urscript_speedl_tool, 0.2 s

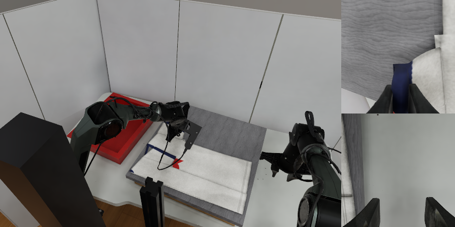R 359 693 443, 6 99 12, 91 0 -42, 37. L 38 758 717, 10 85 52, -50 50 -71, 12. Camera 899, 0 69 73, 100 0 0

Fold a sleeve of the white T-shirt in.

speedl(in_tool([0.000, 0.000, 0.000, 0.00, 0.00, 0.00]), a=5) # right
rq_move(157) # right
speedl(in_tool([-0.001, 0.027, -0.049, 0.45, -0.13, -0.06]), a=5) # left
rq_move(255) # left
